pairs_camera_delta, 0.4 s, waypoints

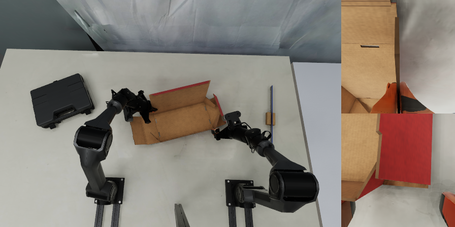R 250 75 949, -31 -8 95, 93 -23 28, 94. L -80 -21 958, 59 15 79, -25 -90 36, 2. Camera 971, 0 -31 -95

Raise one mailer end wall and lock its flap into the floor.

R: position x=-1 y=-14 z=+3 rotation rx=+0.8 ry=-4.6 rz=-7.3 grip=+1 | L: position x=+5 y=+9 z=-3 rotation rx=+0.5 ry=+1.4 rz=+4.2 grip=-2
